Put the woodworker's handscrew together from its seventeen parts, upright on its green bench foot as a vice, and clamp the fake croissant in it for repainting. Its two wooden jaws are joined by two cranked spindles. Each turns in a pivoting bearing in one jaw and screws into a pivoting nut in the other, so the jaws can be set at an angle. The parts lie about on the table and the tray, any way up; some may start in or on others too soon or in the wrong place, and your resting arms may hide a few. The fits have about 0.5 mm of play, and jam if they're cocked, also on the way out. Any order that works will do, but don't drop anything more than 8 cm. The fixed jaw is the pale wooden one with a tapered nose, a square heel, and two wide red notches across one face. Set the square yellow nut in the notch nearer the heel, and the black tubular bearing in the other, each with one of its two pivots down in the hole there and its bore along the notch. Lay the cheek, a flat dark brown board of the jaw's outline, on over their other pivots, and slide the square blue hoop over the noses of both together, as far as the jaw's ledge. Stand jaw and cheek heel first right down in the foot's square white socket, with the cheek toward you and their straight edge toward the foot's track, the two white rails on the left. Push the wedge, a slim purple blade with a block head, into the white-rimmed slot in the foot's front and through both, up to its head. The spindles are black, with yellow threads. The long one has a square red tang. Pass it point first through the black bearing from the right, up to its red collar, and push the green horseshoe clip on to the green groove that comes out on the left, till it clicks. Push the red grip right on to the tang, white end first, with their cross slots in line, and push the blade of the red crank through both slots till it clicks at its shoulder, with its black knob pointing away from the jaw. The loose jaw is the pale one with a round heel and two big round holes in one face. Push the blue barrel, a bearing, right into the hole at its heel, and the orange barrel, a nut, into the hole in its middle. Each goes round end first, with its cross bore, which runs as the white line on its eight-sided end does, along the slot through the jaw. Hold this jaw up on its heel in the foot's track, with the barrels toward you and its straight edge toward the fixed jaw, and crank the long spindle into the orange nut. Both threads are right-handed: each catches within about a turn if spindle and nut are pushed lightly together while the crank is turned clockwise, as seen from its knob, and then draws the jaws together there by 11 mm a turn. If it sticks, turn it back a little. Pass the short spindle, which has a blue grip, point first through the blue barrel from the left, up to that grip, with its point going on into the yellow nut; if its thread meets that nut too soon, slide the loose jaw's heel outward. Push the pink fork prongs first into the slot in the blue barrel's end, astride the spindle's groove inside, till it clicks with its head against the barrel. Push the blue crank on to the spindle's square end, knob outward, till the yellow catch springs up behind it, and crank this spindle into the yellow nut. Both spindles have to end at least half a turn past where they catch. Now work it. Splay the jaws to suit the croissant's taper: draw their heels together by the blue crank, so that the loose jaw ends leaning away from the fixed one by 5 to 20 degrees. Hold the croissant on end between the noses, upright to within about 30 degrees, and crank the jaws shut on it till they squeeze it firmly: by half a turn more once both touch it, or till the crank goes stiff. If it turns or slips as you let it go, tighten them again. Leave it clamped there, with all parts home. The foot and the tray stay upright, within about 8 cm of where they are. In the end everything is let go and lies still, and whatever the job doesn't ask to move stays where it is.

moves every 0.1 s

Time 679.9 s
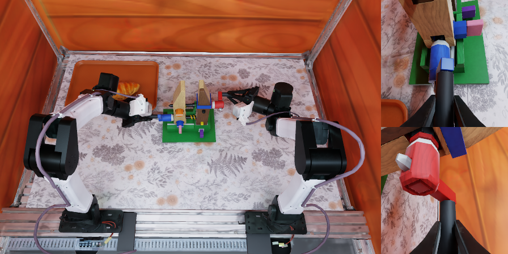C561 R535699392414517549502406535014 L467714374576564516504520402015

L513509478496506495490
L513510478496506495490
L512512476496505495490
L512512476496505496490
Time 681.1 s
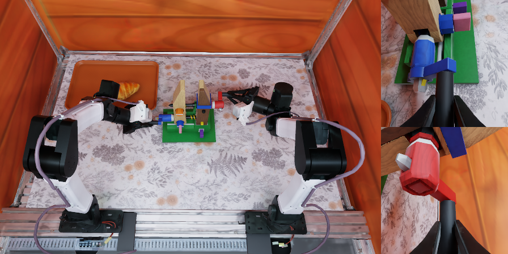C561 R535699392414517549502406535014 L467718370576563514504517402015

L509523482496505499490
L509525482496505499490
L508527482495505499490
L508528482495505500490
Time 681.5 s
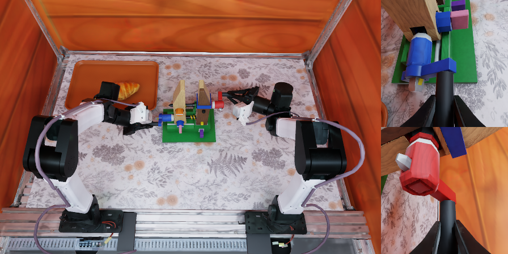C561 R535699392414517549502406535014 L468719370577563514504518402015

L508527482495505500490
L508529485495504500490
L508530487495504500490
L508531489496504500490
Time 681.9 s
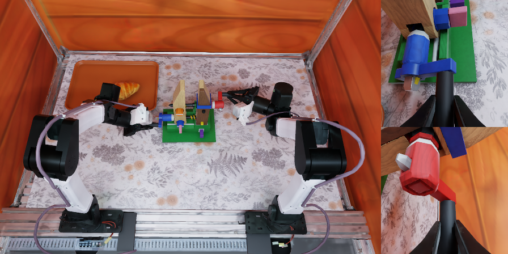C561 R535699392414517549502406535014 L468721369577563514504517402015

L507531492497504500490
L507529494498504500490
L507528497499504501490
L506527499501503501490
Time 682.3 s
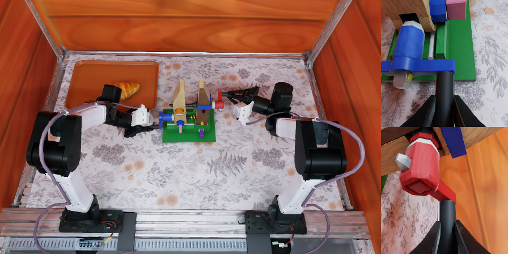C561 R535699392414517549502406535014 L468724369577563512504515401015

L506526501502503501490
L506524501502503501490
L505523503503503501490
L505522506504503501490
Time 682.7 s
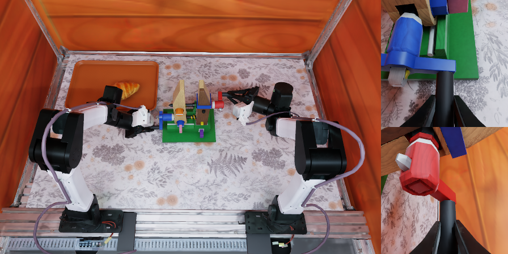C561 R535699392414517549502406535014 L468727370577563512504514401015

L505521508504503501490
L504520509504502501490
L504518511505502501490
L503517512505502502490
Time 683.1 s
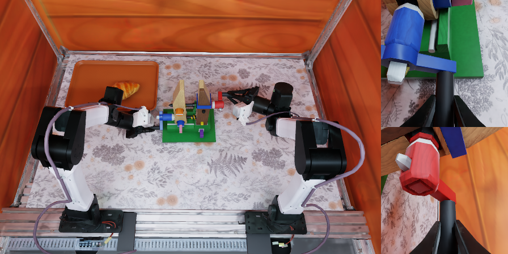C561 R535699392414517549502406535014 L468729371577563512504514401015

L503517514505502502490
L501513514506501502490
L499509513507501502490
L499507512507501502490
